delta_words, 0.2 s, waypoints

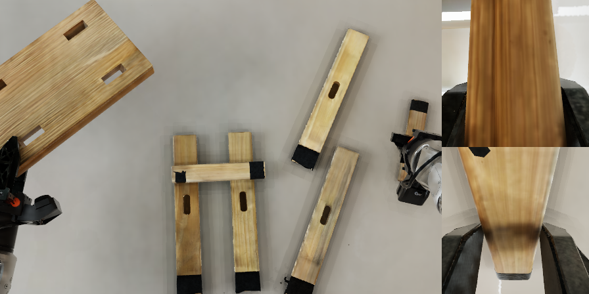R 290 933 277, 11 89 44, -97 0 23, 26. L -267 814 238, 14 1 99, 0 100 -1, 26. Camera 948, 0 96 28, 100 0 0

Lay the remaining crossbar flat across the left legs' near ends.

R left 1 up 28 near 2 tipaway 0 close 26 L close 26
